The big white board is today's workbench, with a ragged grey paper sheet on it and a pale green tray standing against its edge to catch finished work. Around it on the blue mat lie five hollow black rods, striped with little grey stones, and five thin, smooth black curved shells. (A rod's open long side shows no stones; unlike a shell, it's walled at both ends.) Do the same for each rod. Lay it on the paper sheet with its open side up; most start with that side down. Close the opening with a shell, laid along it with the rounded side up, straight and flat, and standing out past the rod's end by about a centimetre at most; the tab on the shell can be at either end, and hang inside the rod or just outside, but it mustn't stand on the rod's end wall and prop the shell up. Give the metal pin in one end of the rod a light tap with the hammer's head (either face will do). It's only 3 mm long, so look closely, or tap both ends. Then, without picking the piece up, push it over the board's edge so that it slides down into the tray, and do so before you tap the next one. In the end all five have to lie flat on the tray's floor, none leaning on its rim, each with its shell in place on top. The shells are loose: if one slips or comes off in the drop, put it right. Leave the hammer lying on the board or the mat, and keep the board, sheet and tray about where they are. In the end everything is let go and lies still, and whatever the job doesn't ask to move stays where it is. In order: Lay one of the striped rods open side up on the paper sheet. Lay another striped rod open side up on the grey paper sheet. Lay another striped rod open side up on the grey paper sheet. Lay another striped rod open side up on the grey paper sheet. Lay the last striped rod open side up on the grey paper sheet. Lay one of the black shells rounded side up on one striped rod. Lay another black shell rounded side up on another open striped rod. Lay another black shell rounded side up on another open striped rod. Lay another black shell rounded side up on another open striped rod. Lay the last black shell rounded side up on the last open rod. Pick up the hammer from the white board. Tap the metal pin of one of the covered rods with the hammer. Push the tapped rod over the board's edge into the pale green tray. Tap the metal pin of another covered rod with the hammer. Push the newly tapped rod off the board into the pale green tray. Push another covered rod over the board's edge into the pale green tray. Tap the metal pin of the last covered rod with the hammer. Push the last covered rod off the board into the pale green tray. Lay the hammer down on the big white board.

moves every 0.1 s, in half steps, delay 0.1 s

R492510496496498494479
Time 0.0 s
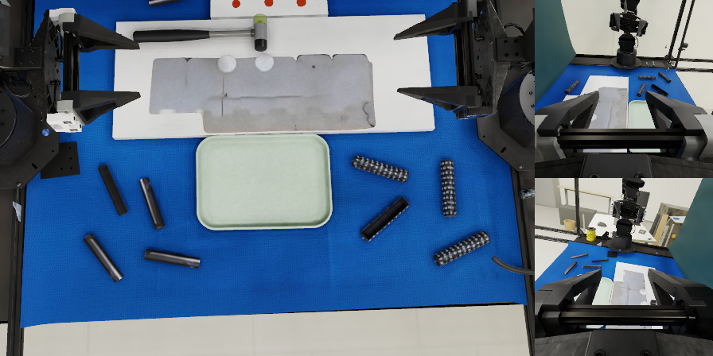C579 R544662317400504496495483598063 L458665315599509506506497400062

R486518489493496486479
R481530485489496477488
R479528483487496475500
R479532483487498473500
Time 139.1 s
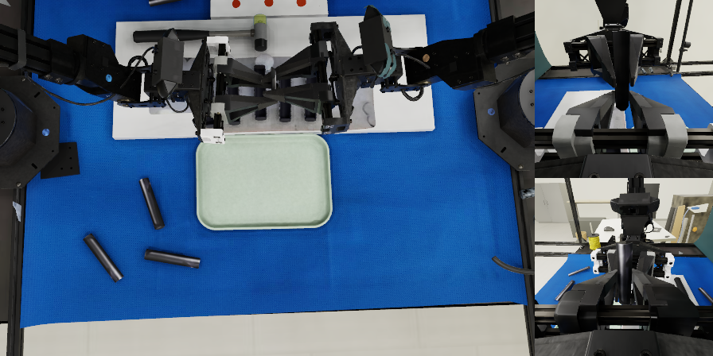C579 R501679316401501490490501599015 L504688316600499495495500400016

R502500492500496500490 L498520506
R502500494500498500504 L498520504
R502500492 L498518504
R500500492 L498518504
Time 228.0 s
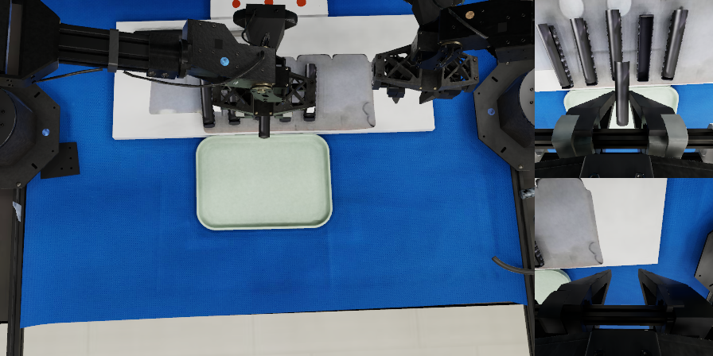C579 R560713324500600496600500496036 L500714318501600509600499498016

L500502510
L498500506
L498498500500500502490
hold
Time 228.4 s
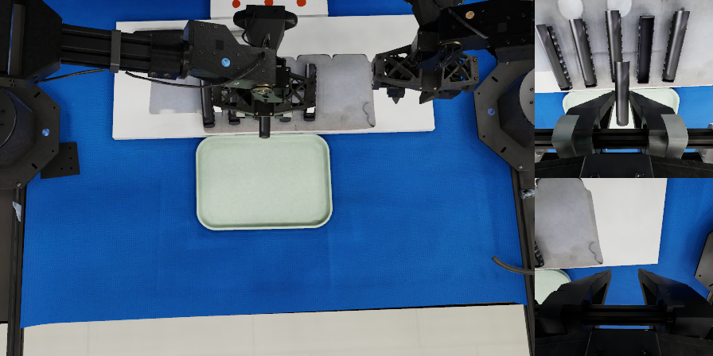C579 R560713324500600496600500496036 L500715318501600510600499498016

hold
L504496500
L504496500
L502496500
L504494502
L504496500
L504496500
L504494500
L504496500
L506494500
L504494500
L504496500
L504496500
L504496500
L504496500
L504494500
L504494502
L504496500
L504496500
L504496500
L504496500
L504496500
L504494500
L504496500
L515494517
L527494531500500498490
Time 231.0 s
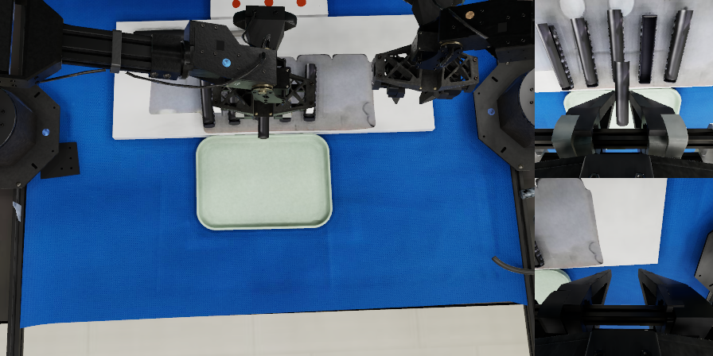C579 R560713324500600496600500496036 L500715318500600509600500498016

L532498546
L534500552
L532502550500498496490
L532502546
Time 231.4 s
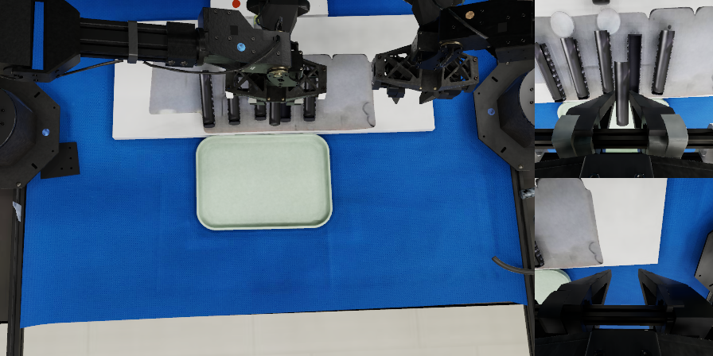C579 R560713324500600496600500496036 L505715325500600509600500498016

L528506541
L526510537502500496490
L513520527502498498490
L503524514
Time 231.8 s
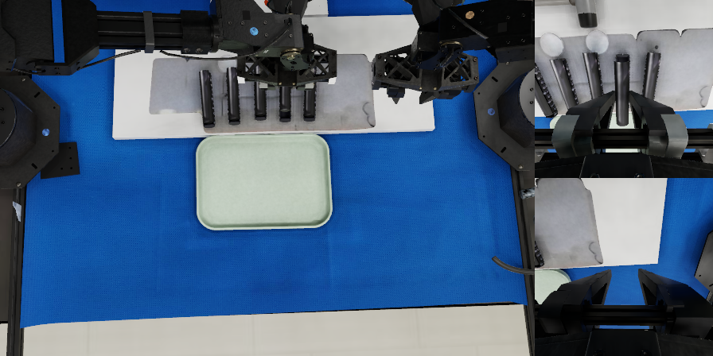C579 R560713324500600496600500496036 L509718331501600509600499498016

L500522508502498500490
L494524506
L492524504
L494520504
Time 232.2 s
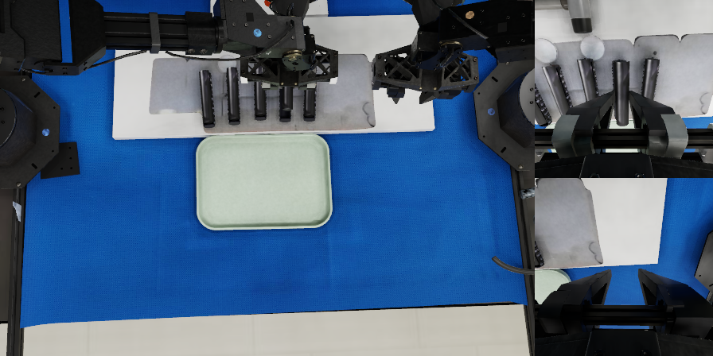C579 R560713324500600496600500496036 L510721332502599510600498498016

L494520504
L494518504
L492514504
L494508504
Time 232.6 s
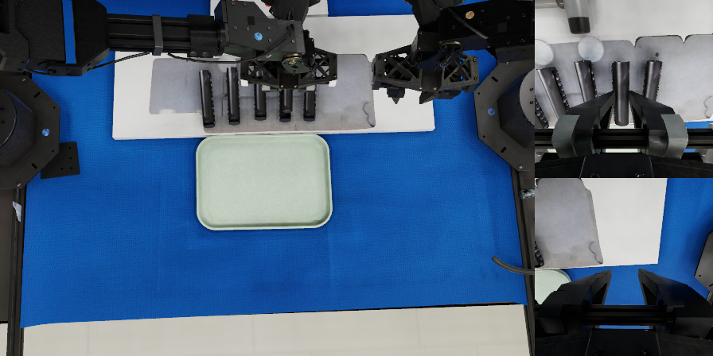C579 R560713324500600496600500496036 L510724332502599510600498498016

L496504498500500502490
L496504492
L496502494
L498500496
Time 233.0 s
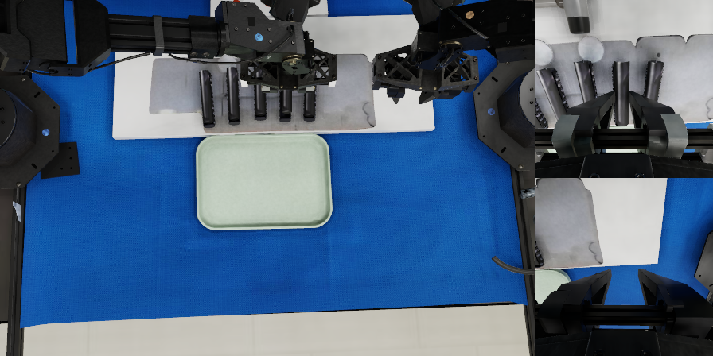C579 R560713324500600496600500496036 L510724332501599510600499498016

L498500494
hold
L498500496
L498498496
L498500494
L498500496
L498498496
hold
L498500496
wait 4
L494502498498502502490
L492502498
L494500502
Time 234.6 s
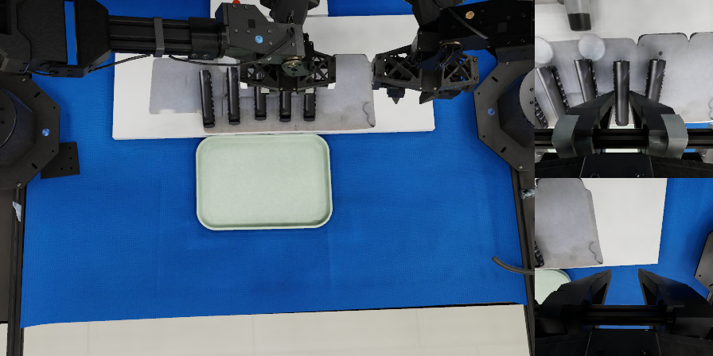C579 R560713324500600496600500496036 L509725331500600510600500499016

L498496504
L504492500
L506492500
L506490500
L506492500
L508490502
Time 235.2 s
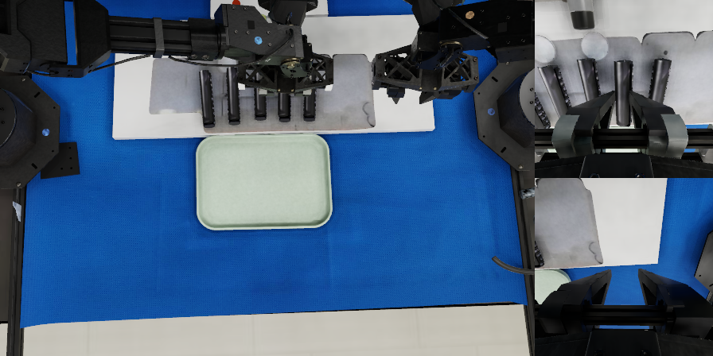C579 R560713324500600496600500496036 L508726331499600509600501499016

L508490502
L508492500
L510490500
L510490502
L508492502
L508492500
L510490500
L510490500
L510490500
L508492502
L508492500
L510490500
L508494500
L508492500
L508492500
L508492500
L510490500
L508492500
L506494500
L506496500
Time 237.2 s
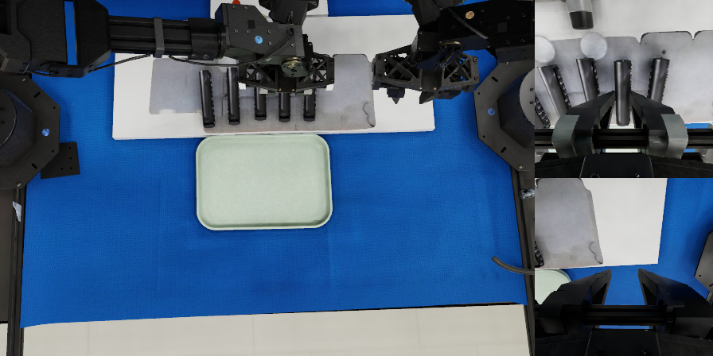C579 R560713324500600496600500496036 L508725331500600509600501498016

L504496500
L502496502
L504496500500500498521
L504496500500500498521
L504496502500500498515
L502496502
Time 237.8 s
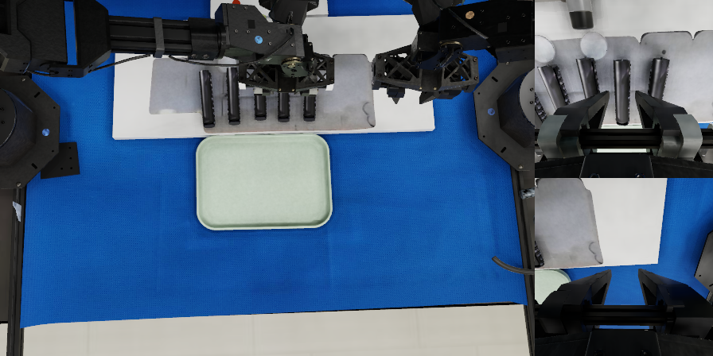C579 R560713324500600496600500496036 L508725331500600509600501498034

L504496500
L504496500
L504496502
L504496502
hold
L504470506500502496500
L503442512500504494500
L493436520498518496500
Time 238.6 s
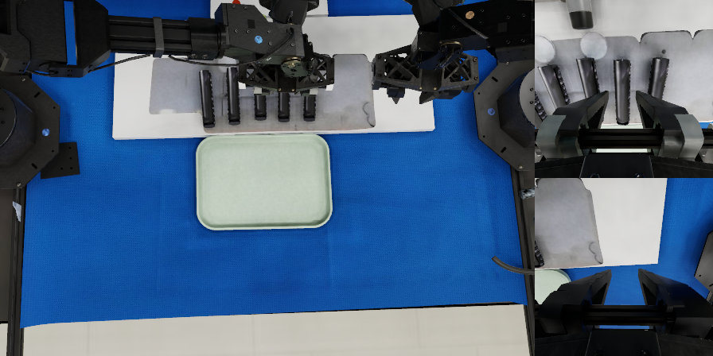C579 R560713324500600496600500496036 L508725331500600509600501498035

L481444529496528498500
L476464539496534496500
L472482543496534496500
L472490543496536496500
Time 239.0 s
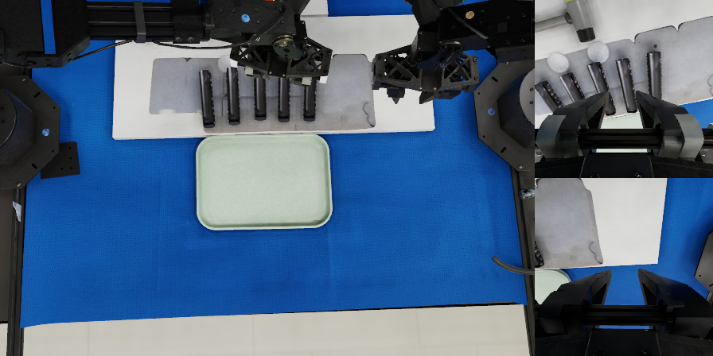C579 R560713324500600496600500496036 L506716334503600507597498477035

L470492541496536496500
L468494539498536496500
L468494539498536494500
L466494536500536494500
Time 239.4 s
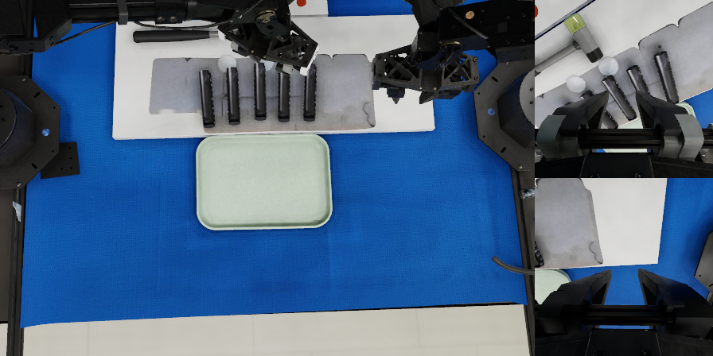C579 R560713324500600496600500496036 L502715340507600504588495453035

L466494538500536494500
L466496536500538494500
L466494534500538492500
L462498534502536494500
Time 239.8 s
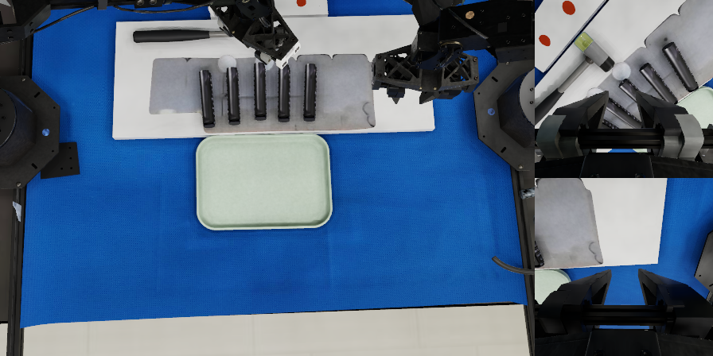C579 R560713324500600496600500496036 L497714345512599502572493432035

L462496534502534494500
L462498532504534492500
L462498532504534492500
L464498530506536492500
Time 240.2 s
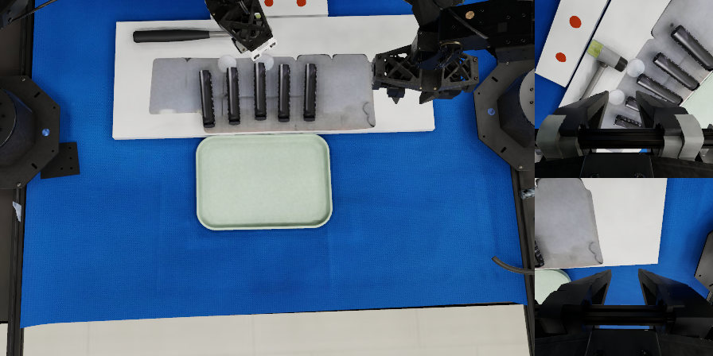C579 R560713324500600496600500496036 L492713350516599501553492415035

L462502530506536492500
L460500530506534492500
L460500530506534492500
L461506528508532492500
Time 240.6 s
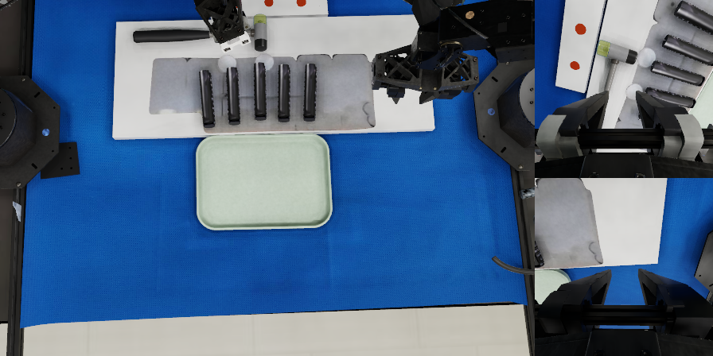C579 R560713324500600496600500496036 L486712354521598501529495404035

L463510524508532492500
L467518518506524494500
L471526517504518496500
L479532511502508500500
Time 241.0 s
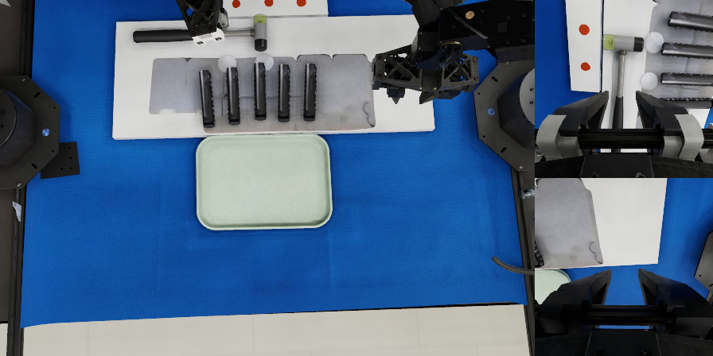C579 R560713324500600496600500496036 L481713358525597501508499400035

L486532507500502502500
L488534503
L488532503
L488532503
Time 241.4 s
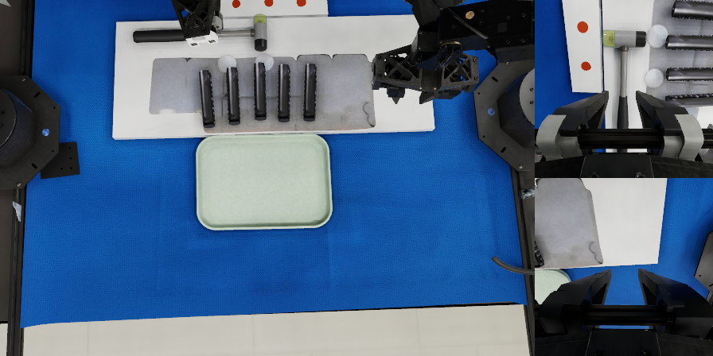C579 R560713324500600496600500496036 L480716359526597502505501400035

L488532503
L490526502
L490520504
L494510500
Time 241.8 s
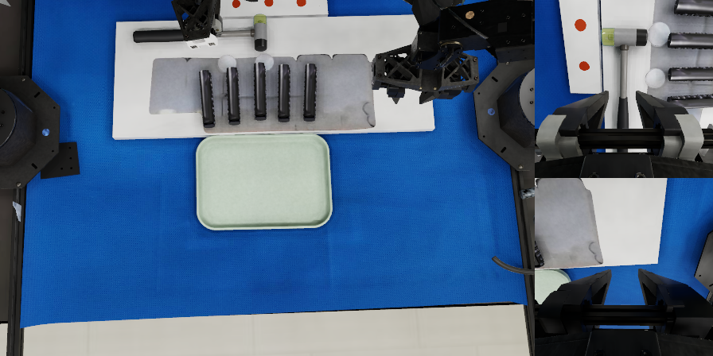C579 R560713324500600496600500496036 L479718359526597502504501400035

L496502498498498500500
L498502500
L496504500
L498504502
L498504502
L498504502
L498504502
L496504502
L496504502
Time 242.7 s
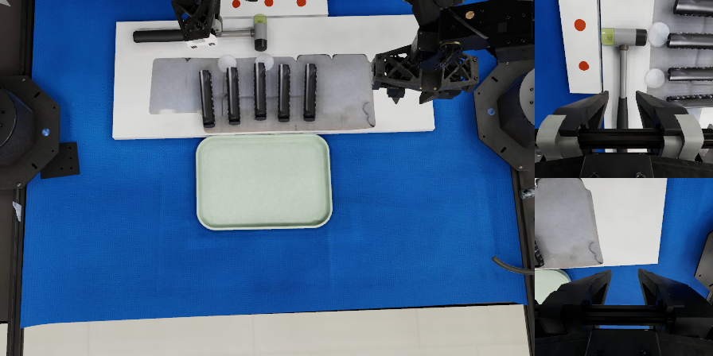C579 R560713324500600496600500496036 L479718358526597502504501400035

L496506502
L496504502
L494506502
L494504502
L496504500
L494504500
L496504500
L496504500
L496504502
L494504502
L494504502
L496504502
L496504502
L494506502
L496504502
L496504500
L496504500
L492522502498500502507
L492538500498500502507
L490546502
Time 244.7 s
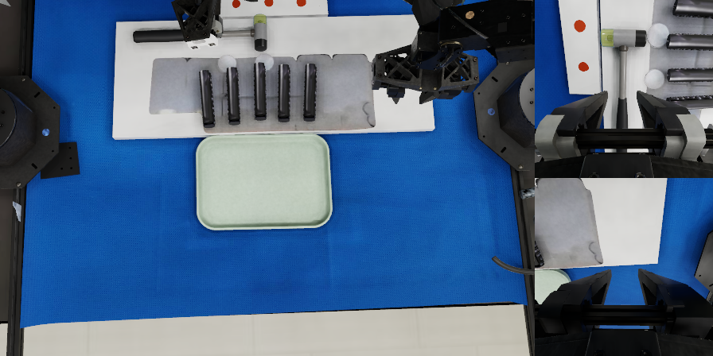C579 R560713324500600496600500496036 L480718358526596502505501400038

L488550501
L488546501498498504500
L490544502498498506500
L490538500
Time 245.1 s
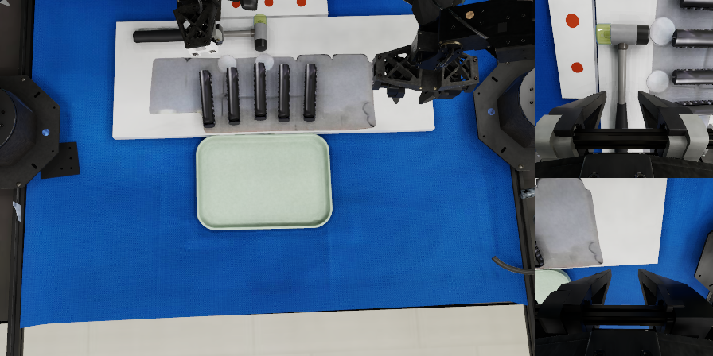C579 R560713324500600496600500496036 L479725358526596502504500400041

L490536502
L490526500
L492524500
L492524500
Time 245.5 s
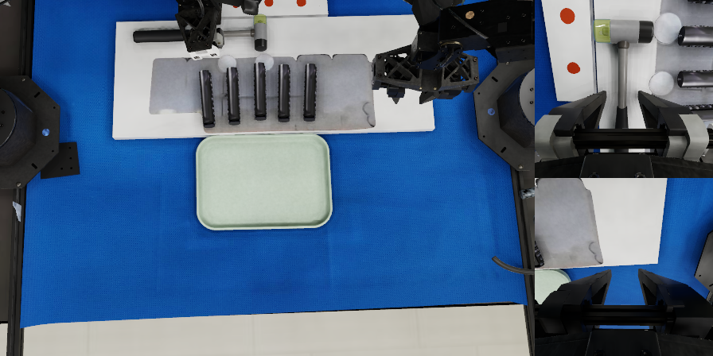C579 R560713324500600496600500496036 L479728358525597502505500400041

L490522500
L490518500
L496508496498500502500
L498502496498500500500
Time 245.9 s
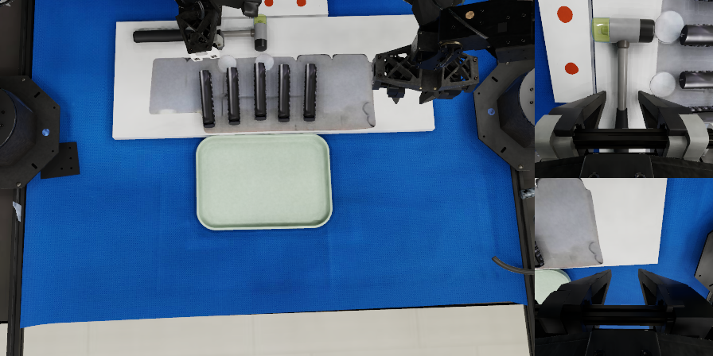C579 R560713324500600496600500496036 L479730358525597502505500400041

hold
hold
hold
hold
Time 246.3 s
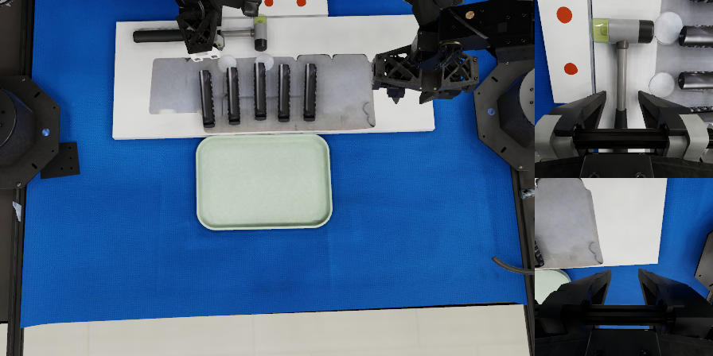C579 R560713324500600496600500496036 L479730358526597501505500400041

hold
hold
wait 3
R490498500498488500500 L500500500500500500460
R482494499496474500500 L500500500500500500460
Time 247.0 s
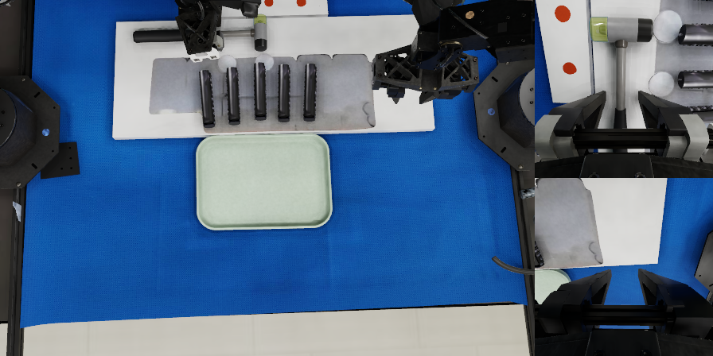C579 R560713324500600496600499497036 L479730358526597501505500400035

R474490499496464500500 L500500498500500500473
R470488501496460502500 L500500500500498500492
R470488503496460502500 L500500500500500500492
R470488505494460502500 L500500500500500500492
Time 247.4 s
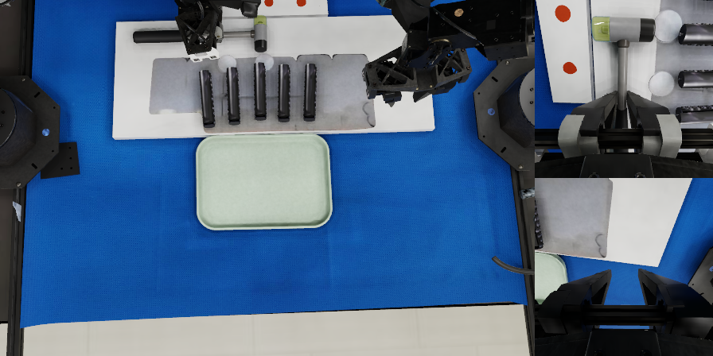C579 R557712323502600494598500521036 L479730358526597501505500400009

R470488505494460502500
R468488504494460504500
R470490505496460504500 L492484502500496500492
R470490505496462504500 L484468501498494502492
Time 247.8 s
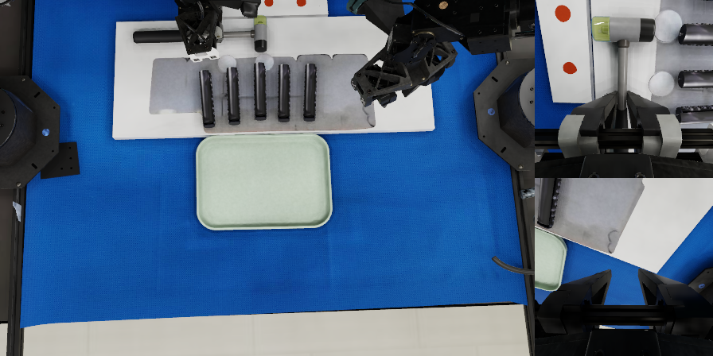C579 R552710323503600491588502547036 L478730358526597501505500400009

R470488505494460504500 L468456496498490500492
R468488504494460506500 L454454494498486500492
R468488504494460506500 L444466491500482500492
R468490504494460506500 L442476489500482500492
